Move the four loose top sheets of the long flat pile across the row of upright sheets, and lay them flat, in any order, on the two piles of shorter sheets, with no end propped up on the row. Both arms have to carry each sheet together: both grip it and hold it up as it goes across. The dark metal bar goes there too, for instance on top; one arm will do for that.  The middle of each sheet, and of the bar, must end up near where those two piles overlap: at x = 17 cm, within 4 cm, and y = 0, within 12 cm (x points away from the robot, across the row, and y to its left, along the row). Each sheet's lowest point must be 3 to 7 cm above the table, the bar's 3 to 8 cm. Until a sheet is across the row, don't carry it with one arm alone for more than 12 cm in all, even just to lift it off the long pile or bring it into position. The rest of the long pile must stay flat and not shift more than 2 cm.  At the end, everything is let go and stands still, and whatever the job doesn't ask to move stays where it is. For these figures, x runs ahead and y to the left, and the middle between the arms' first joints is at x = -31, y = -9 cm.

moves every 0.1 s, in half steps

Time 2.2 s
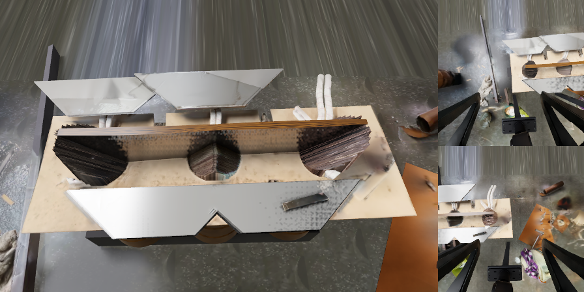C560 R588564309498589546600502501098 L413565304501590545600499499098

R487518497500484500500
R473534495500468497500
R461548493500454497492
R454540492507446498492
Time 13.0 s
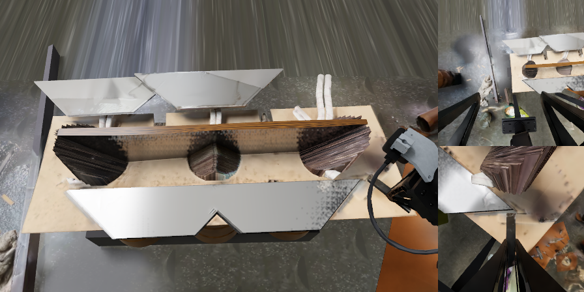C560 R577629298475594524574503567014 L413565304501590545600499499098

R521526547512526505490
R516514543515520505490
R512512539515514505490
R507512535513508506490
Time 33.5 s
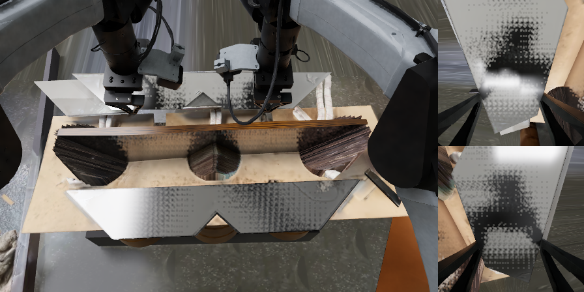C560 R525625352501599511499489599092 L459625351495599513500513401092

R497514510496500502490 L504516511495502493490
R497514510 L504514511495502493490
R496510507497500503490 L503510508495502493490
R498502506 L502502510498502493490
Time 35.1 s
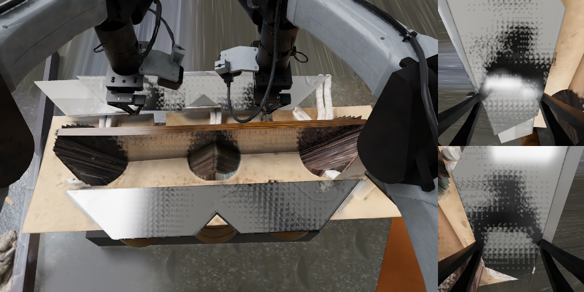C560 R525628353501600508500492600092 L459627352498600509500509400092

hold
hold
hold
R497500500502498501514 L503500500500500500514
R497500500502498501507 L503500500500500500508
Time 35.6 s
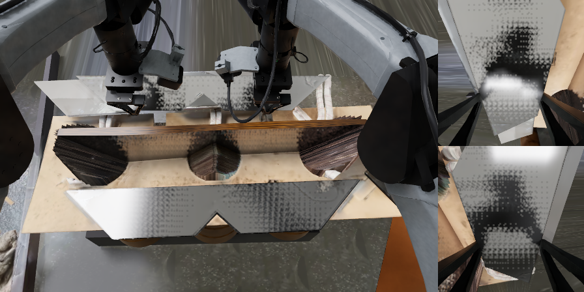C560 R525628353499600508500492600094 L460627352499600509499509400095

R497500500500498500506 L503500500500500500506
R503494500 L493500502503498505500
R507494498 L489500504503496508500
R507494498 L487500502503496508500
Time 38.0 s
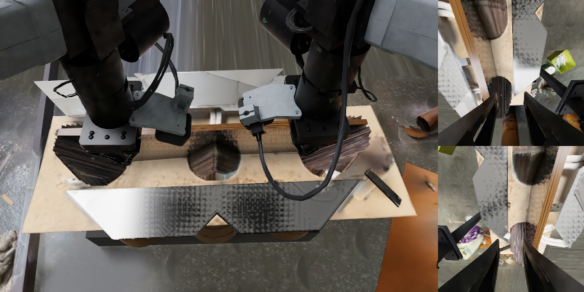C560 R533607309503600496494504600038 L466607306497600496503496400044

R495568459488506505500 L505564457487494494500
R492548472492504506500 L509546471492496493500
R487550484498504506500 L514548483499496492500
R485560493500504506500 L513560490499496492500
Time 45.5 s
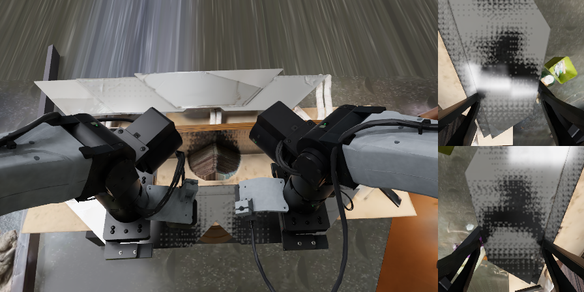C560 R532636290499600498496501600097 L468636286501600498505498400098

R508502491518500497500 L494498492517500504500
R509500492518500497500 L494498495519500506500
R508498494513500498500 L494496495515500505500
R508496494507500498500 L494492495509500505500
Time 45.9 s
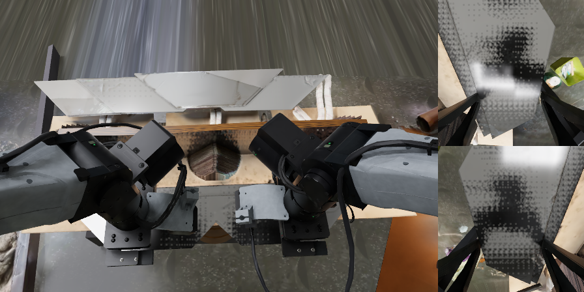C560 R532637289499600506496494600097 L468637286500600506505506400098

R508494494 L493490496
R508494494 L493490496
R500500500500500500500 L500500500500500500500
hold
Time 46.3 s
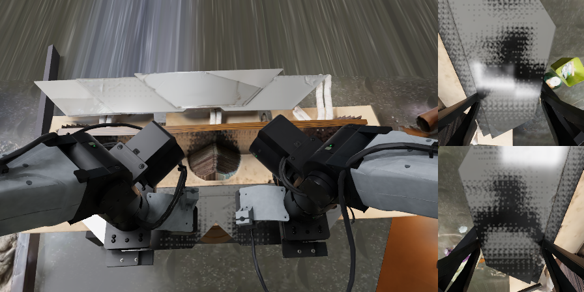C560 R532637289499600506496494600097 L468637286500600506505506400098

hold
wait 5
R499500502500500500472 L500500500500500500472
R500500500500500500472 L500500500500500500472
R500500500500500500479 L498500499500500500479
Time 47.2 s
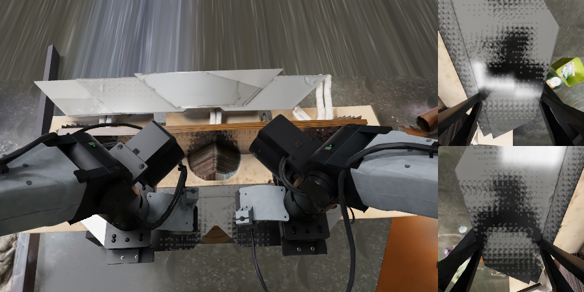C560 R532637289499600507496493600092 L468637286500600506505506400092

R500500500500500500479 L498500499500500500479
R500500500500500500479 L498500499500500500479
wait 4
R500468497 L500468497
R500438497 L501438496
R498396509 L498396509
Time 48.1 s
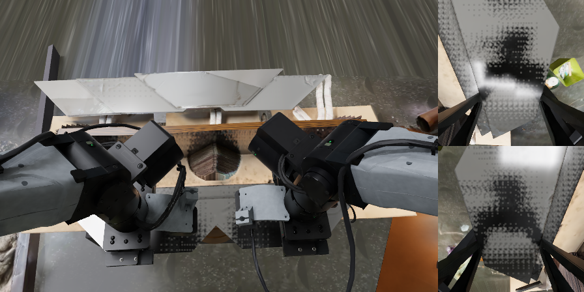C560 R532634288500600504495496600092 L468634285501600504506504400092

R495364525506502502490 L498360527504502501490
R493356554510504503490 L493350560510504501490
R489362577515502505490 L491356584513506500490
R487396589515502505490 L489392596514506502490
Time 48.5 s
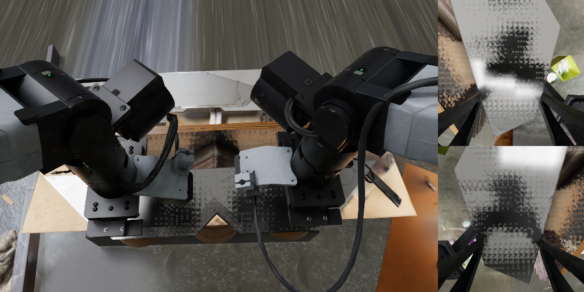C560 R531613296500600507495493600092 L467614293500600507506507400092

R486436590510502503490 L488428597510506501490
R487464586507502504490 L492460593507506501490
R489476565505502504490 L497472571506506500490
R489480565507502504490 L499474572506506500490
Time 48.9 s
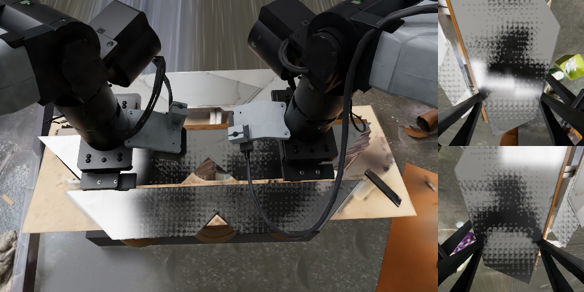C560 R529608309500600510495490599092 L465609305499600509505509401092

R489484575507502504490 L496478581508506499490
R486486590510502503490 L495480598510506501490
R487490573510502503490 L498484580508506499490
R489488575510502503490 L498482582511506499490
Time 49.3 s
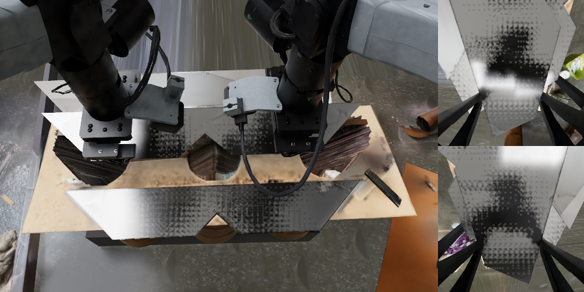C560 R527608319500599510496490599092 L463608316499599510505510401092

R488486582512502505490 L495480588511506499490
R486486599513502503490 L495480604514506499490
R490490579513502503490 L500484587511506499490
R490496576513502503490 L499492584511506499490
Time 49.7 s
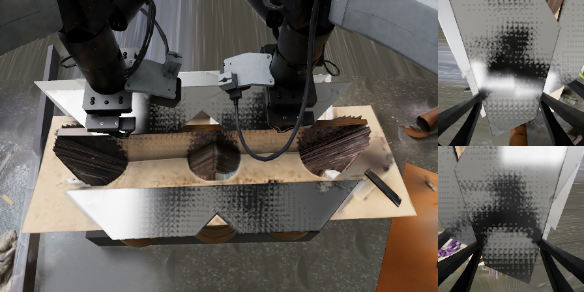C560 R526608331500599513497487599092 L462609328499599513504513401092

R491500582513502503490 L498496588513506500490
R486506596515502505490 L496500600514504499490
R486522596513502503490 L495516601511504499490
R490532592510502503490 L499526597510506498490
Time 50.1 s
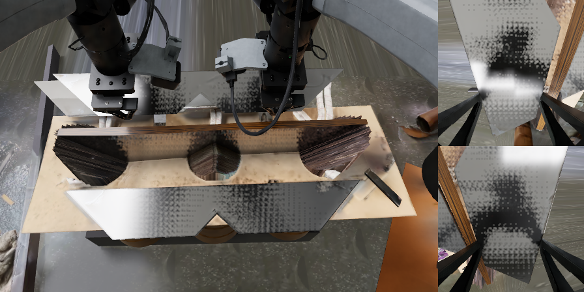C560 R525612342500599515497485599092 L461612340499599515503515401092

R490530579509502502490 L499526584508504499490
R494534563506500502490 L502532565504504498490
R496534544502502501490 L505530549501504498490
R498532536500502503490 L506530539500504497490
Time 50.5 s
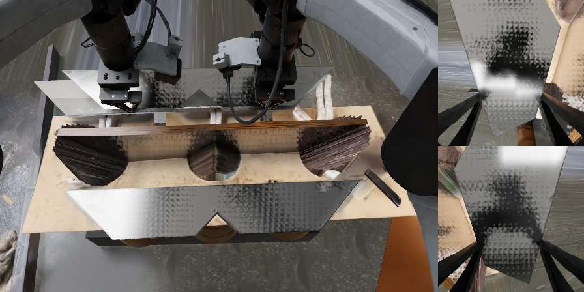C560 R524619350499599514497486599092 L460619348499599513503513401092

R498528530499500502490 L505526534500504497490
R497516521 L506514526
R498512517500502503490 L506508524500504497490
R500508513 L506506521
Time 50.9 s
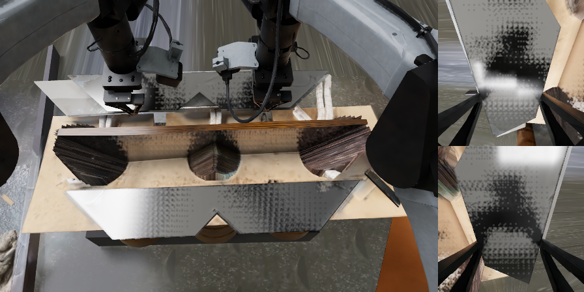C560 R524623352499599511497489599092 L460623350499599511503511401092

R500512513499502502490 L506508518498504496490
R498516511496500502490 L507512514497504497490
R498518511 L504514514497504497490
R499518507496502502490 L507514511494504498490
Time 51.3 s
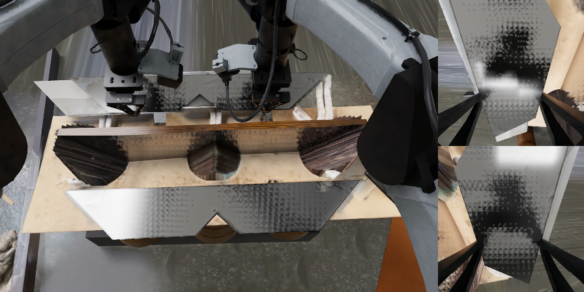C560 R524626352500600509497491600092 L460626350499600508503508400092

R499512504 L505508510
R499506507 L507502511
R498502506 L503498508
R496500507 L505496510
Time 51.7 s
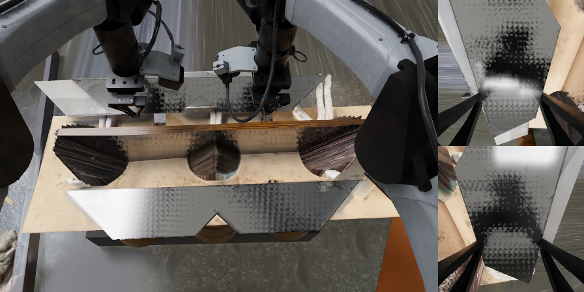C560 R524627352500600507498493600092 L460627350499600507503507400092

R496500507 L505496510
R496500507 L505496510
R496500507 L503496508
R496500507 L503496505
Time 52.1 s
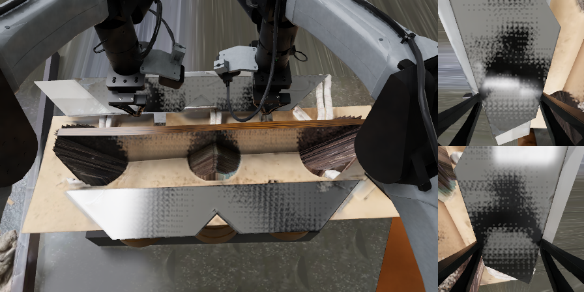C560 R524627352500600507499493600092 L460627351499600507502507400092

R496500507 L502496504
R498500506 L503496503
R498500506 L503498503
R498500506
R498500506
R498500506
R497500503
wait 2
